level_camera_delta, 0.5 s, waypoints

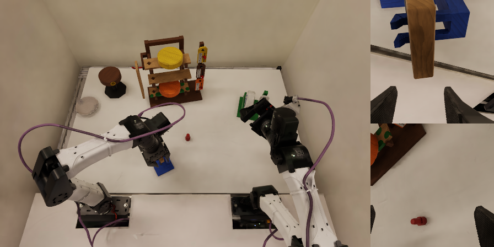R 248 685 431, -6 43 90, 77 59 -23, 82. L -84 816 310, 14 98 11, 87 -17 46, 40. Camera 964, 1 86 50, 100 -1 0

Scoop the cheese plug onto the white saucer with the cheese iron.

R500500500 L504545502487500515501
